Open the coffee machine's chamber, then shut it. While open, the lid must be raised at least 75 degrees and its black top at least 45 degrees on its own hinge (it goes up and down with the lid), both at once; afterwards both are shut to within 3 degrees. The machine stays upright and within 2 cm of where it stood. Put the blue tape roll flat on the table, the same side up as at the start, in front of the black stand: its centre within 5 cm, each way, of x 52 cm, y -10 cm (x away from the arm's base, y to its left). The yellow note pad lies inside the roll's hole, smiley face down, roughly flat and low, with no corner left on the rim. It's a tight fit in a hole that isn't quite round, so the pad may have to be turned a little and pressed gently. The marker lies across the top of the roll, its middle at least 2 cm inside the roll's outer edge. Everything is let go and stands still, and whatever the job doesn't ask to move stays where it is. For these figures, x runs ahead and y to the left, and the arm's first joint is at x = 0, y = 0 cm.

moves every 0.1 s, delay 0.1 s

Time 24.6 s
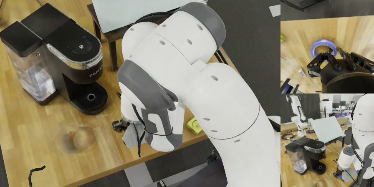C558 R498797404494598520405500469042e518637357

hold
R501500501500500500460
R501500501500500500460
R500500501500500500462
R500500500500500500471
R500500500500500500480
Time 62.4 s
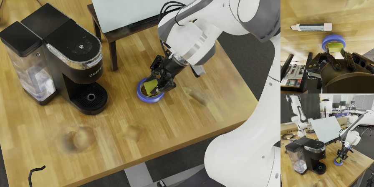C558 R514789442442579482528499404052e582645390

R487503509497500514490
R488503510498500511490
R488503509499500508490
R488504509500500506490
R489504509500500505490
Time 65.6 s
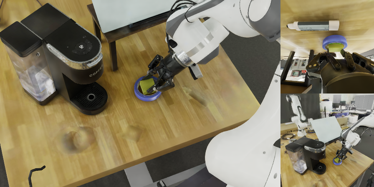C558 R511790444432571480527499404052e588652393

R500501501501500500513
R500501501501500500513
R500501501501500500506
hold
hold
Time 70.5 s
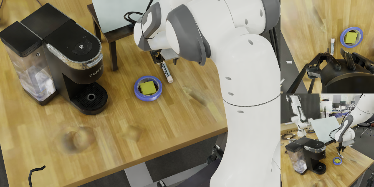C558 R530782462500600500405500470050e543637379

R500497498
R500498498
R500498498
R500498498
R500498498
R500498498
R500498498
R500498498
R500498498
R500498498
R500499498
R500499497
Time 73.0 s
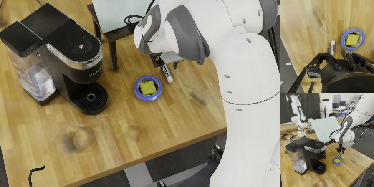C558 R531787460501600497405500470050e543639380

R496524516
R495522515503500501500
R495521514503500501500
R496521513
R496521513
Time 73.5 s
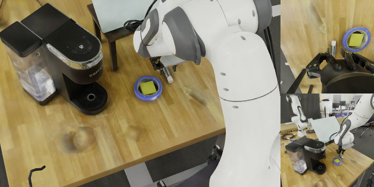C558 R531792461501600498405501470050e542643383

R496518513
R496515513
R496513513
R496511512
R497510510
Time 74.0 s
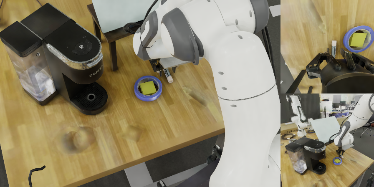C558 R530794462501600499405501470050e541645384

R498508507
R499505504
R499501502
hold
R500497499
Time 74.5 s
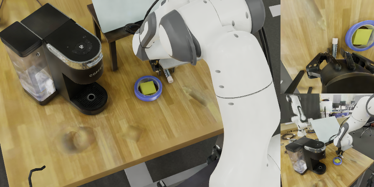C558 R530797464500600500405500470050e541647386

R500497498
R500498497
R500498497
R500498497
R500498497
R501498497
R501498497
R501498497
R501498497
R501498497
R501498498
R500498498
R500498499
hold
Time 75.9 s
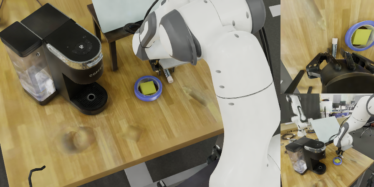C558 R530797464500600500405500470050e541647386

hold
hold
R500501500500500500460
R500501500500500500460
R500501500500500500460
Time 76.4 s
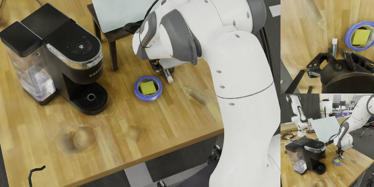C558 R530796464500600500405500470037e541647386

R500501500500500500463
R500501500500500500473
R500501500500500500481
R500500500500500500483
R500500500500500500483
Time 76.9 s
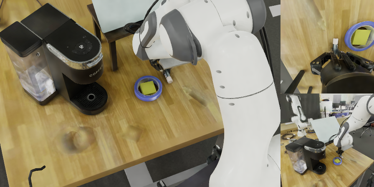C558 R530796464500600500405500470018e541646385

R500500500500500500483
R500500500
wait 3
R499483499
R498465498
R489461487
R481462474
R482472471
R479482464
R479490462498501498490
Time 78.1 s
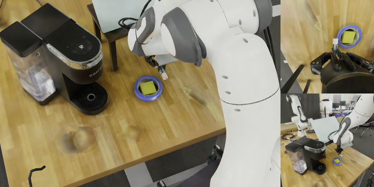C558 R523786460498600501405498469018e541639380

R479493463499502497490
R485495472500502497490
R487497478501502498490
R491500484502502498490
R493502488502502498490
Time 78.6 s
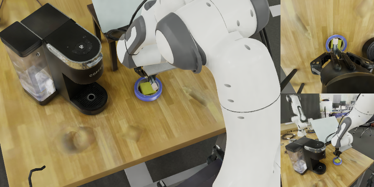C558 R515785448498600498405498468018e538635374

R494502491502502498490
R496504495502502498490
R498505499502502499490
R500507502502502499490
R501509504502502499490
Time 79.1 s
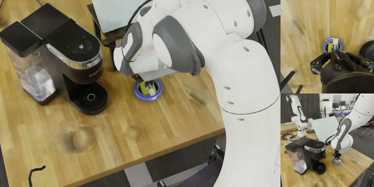C558 R513787444499600498405499468018e536635372

R500511505502502499490
R499514506502502499490
R499513506502502499490
R499511507502502499490
R499508507501503499490
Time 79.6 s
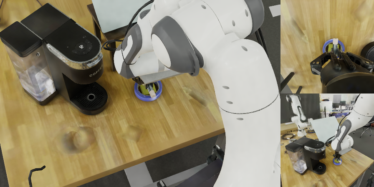C558 R513789443500600499405499468018e536636373

R499506508501503500490
R498505508501503500490
R498505508501503500490
R498505508
R498504507
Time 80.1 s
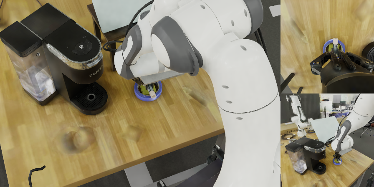C558 R513790443500600499405499469018e535636373

R498503505
R499502503
hold
hold
hold
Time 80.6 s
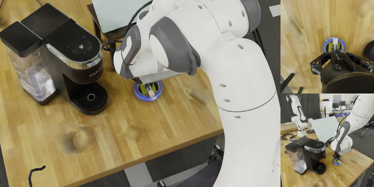C558 R513791445500600499404500471018e535638375

hold
hold
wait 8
R501499499500500500523
R501499499500500500523
R501499499500500500522
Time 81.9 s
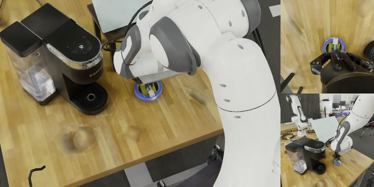C558 R513791445500600499405500470022e535638375

R500499499500500500514
R500499499500500500505
hold
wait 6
R500480499
R501461498
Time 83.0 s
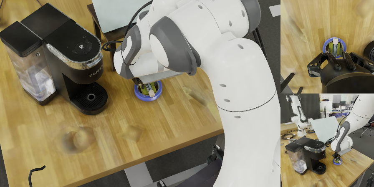C558 R513791445500600500405500470040e535637374

R503445494500500500540
R506434487499500499540
R508431480498500499540
R509431476498500500535
R507451479498501500527
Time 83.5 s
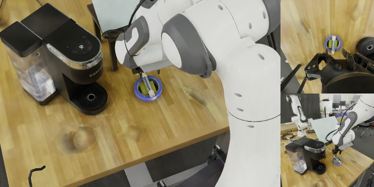C558 R513773445500600502405500469066e541628366

R506471483498501500518
R505488488498500499509
R503499492
R502502495498500498500
R501501497
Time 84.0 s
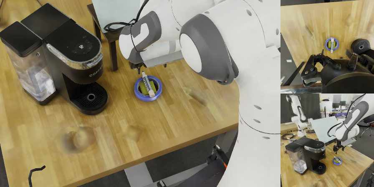C558 R515763441499600501405500469088e547621358

hold
hold
R500500502
R499500503
R499500503
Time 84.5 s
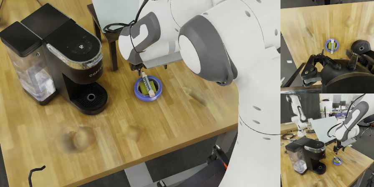C558 R515763440500600500405500470088e546621357

R499500503
R499500503
R499500502
R499501502
R500502501
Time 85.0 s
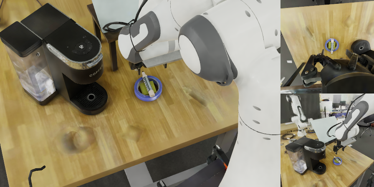C558 R515762440500600500405500470088e546621357

R500502501
R500502501
hold
hold
hold
hold
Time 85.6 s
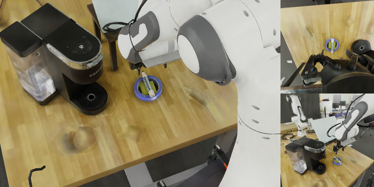C558 R515763440500600500405500470088e546621358

hold
hold
hold
hold
hold
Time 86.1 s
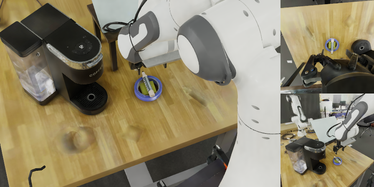C558 R515763440500600500405500470088e546621358

hold
hold
hold
hold
hold
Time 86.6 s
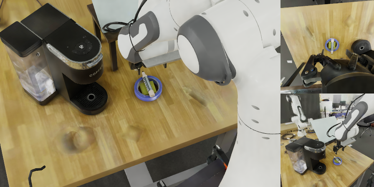C558 R515763440500600500405500470088e546621358

done
